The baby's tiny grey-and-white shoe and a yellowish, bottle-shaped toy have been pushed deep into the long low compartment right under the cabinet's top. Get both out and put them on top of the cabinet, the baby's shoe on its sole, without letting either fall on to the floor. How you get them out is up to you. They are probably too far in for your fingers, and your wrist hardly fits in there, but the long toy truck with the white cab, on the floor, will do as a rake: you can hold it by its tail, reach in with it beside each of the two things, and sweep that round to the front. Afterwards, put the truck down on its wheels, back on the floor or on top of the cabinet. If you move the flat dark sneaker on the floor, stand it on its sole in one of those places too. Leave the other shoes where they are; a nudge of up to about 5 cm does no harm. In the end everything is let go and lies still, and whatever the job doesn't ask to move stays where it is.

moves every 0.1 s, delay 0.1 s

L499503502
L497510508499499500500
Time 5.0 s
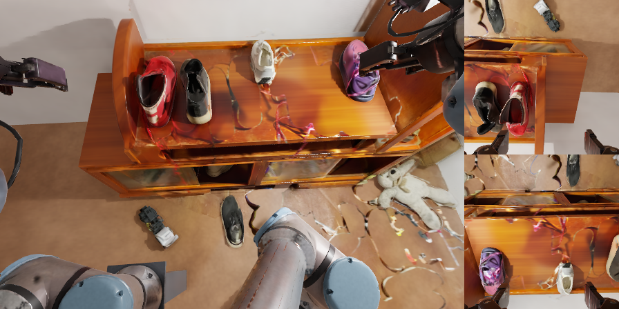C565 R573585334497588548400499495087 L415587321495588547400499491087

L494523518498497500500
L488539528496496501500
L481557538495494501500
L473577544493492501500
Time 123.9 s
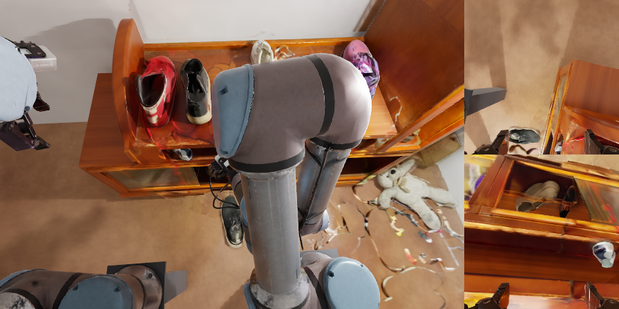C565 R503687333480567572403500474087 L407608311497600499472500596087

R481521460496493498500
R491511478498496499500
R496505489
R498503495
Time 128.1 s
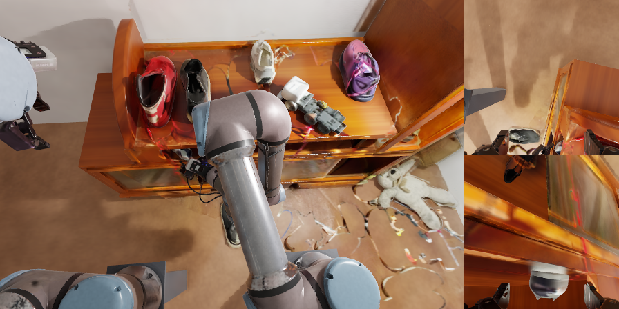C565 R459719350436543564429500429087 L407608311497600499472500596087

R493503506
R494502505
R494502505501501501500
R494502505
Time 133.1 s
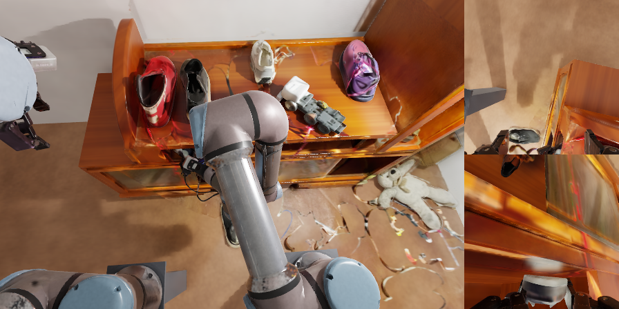C565 R457718351435542564430500429044 L407608311497600499472500596087

R512493480500496499490
R512493480500497499490
R512493480499497499490
R513492480499497499490
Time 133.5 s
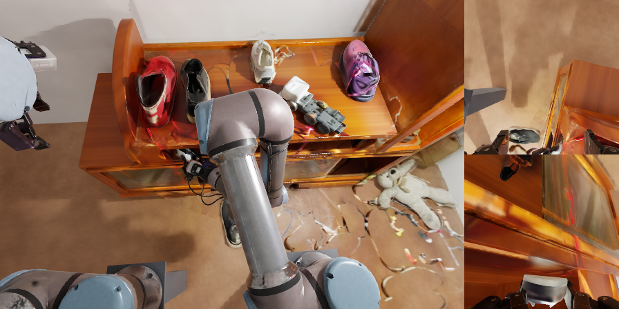C565 R459717346433542561432500426044 L407608311497600499472500596087

R513491480499497499490
R513491480499497499490
R513490480499497499490
R513490480499497499490
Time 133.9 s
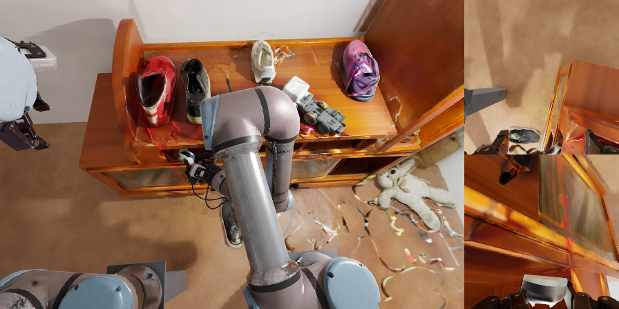C565 R463715341432544559434500425044 L407608311497600499472500596087

R513489481499497499490
R513489482499497499490
R513488482499497498490
R512487483499497498490
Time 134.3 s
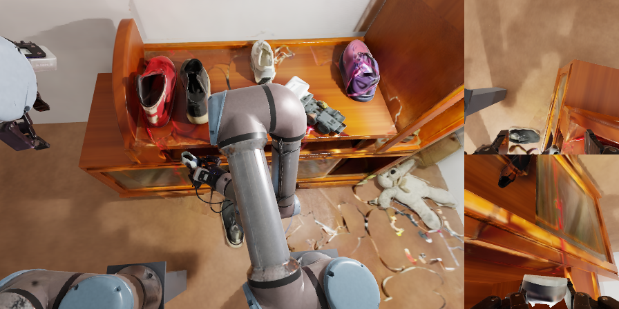C565 R466712337431545557436500423044 L407608311497600499472500596087

R512486484498498498490
R512484484498498498490
R512484485498499498490
R512482487498499497490
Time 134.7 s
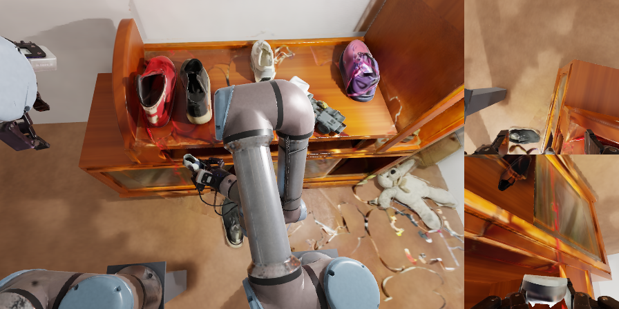C565 R469709333431547555438500422044 L407608311497600499472500596087

R512482488498500497490
R512481490498500497490
R512480491498500498490
R511479492
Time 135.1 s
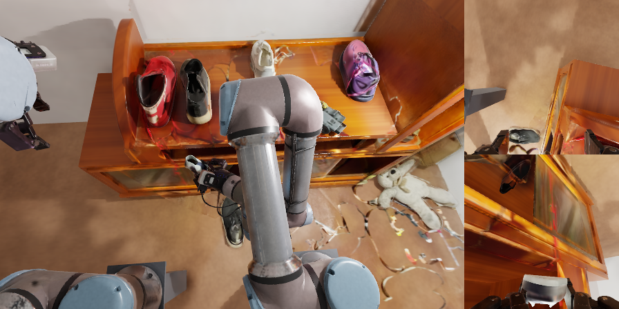C565 R472705330432549554438500422044 L407608311497600499472500596087

R511479492498501498490
R511479493
R511479494499502499490
R511478495
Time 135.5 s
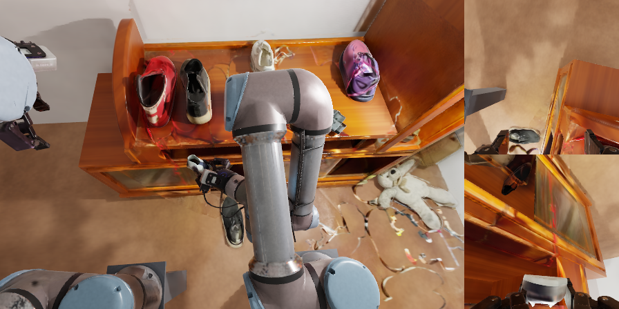C565 R474701329433551554438500422044 L407608311497600499472500596087

R511478497501502501490
R511477497502502502490
R511477498502503503490
R511477499503503503490
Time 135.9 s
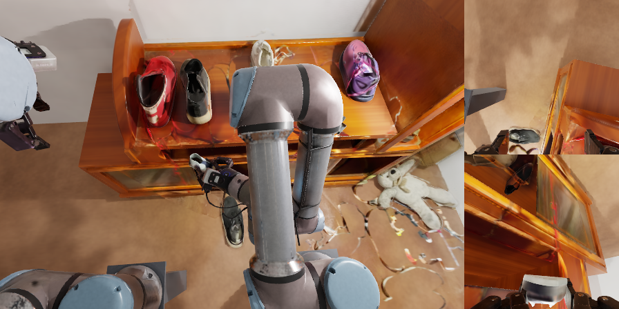C565 R477695328434551555436500423044 L407608311497600499472500596087

R510477500503503504490
R510476501504504504490
R510476503504505504490
R511477504505506505490
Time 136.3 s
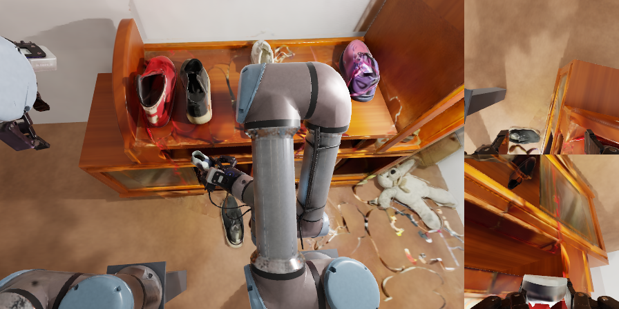C565 R479690328434548557435500424044 L407608311497600499472500596087

R511477505505506505490
R511479508504508504490
R512481510504510504490
R512483512503512503490
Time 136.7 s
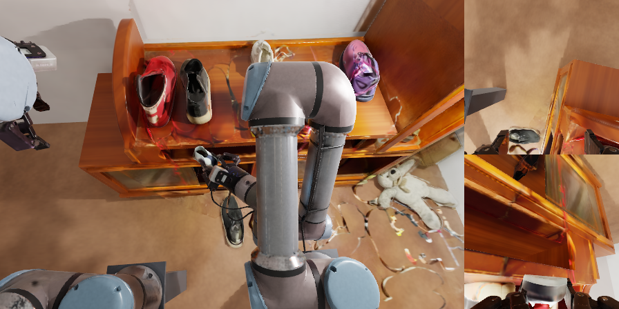C565 R482684329435542563430500428043 L407608311497600499472500596087

R513484515503514503490
R513486516502515502490
R513488518502516502490
R513490520501517501490
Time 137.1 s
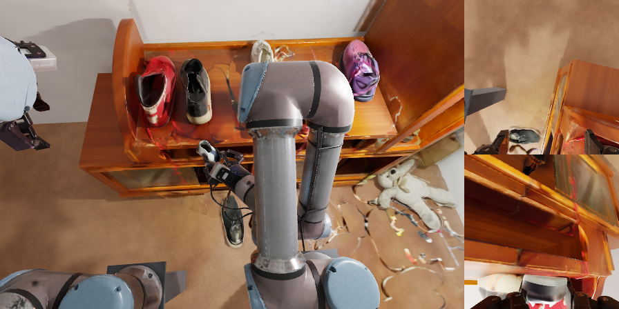C565 R485680332441540571423500436043 L407608311497600499472500596087

R513492521501518501490
R513494522500519500490
R512496523500519500490
R512497523499519499490
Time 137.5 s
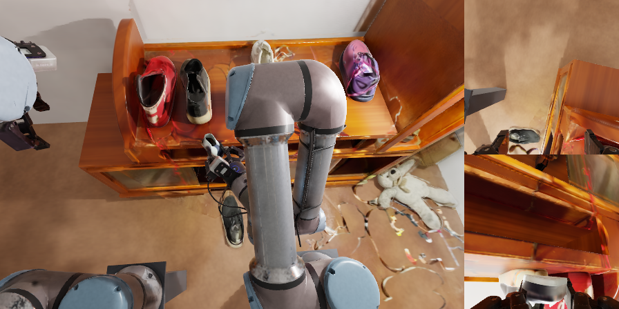C565 R488678337452539579414500448043 L407608311497600499472500596087

R512498523499519499490
R512499523498519499490
R511500523498519500490
R511501523498519500490
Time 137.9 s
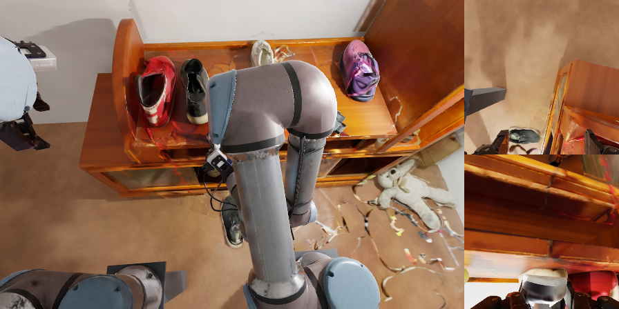C565 R491678343466540585407500462043 L407608311497600499472500596087

R510502523498519500490
R510502523499518500490
R510502523499518500490
R510503522499516500490
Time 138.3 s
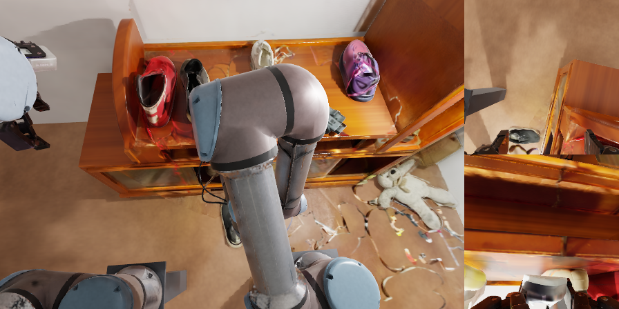C565 R493679348478542588403500475043 L407608311497600499472500596087

R509503521499515500490
R508503519499513500490
R507503518499512500490
R506503516500510500490
